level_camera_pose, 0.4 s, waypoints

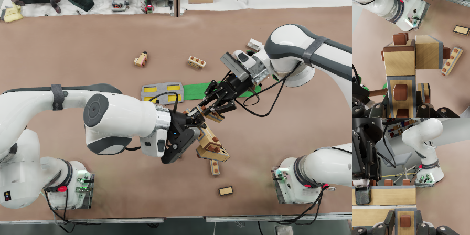R 89 661 277, -78 39 -49, -38 33 86, 31. L 64 640 197, 63 76 13, -61 59 -52, 32. Camera 1032, -1 94 35, 100 1 0
R522665319422539451462533586031 L516660299563576513439559448032

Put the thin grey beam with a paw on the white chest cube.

R522665319422539451462533586000 L516660300563576513439559448000
